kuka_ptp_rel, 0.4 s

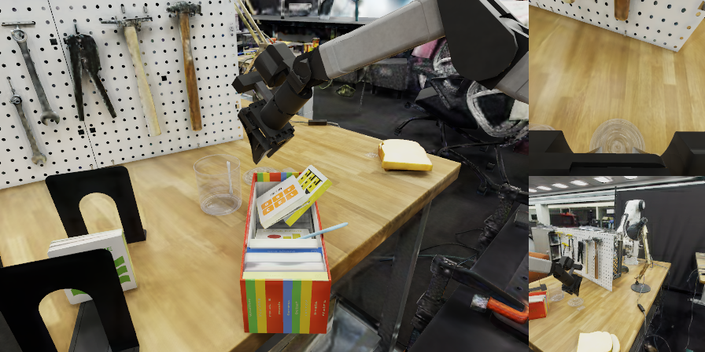R joints 7 154 129 -23 0 0, 632 76 59, 67 8 -74, 12 -99 0, 40. Camera 117 524 383, 66 -58 -48, -67 -74 -3

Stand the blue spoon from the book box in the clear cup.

PTP_REL {A1 -0.36, A2 -13.72, A3 -18.12, A4 6.49, A5 -0.88, A6 -6.01}
GRIP(40.5)
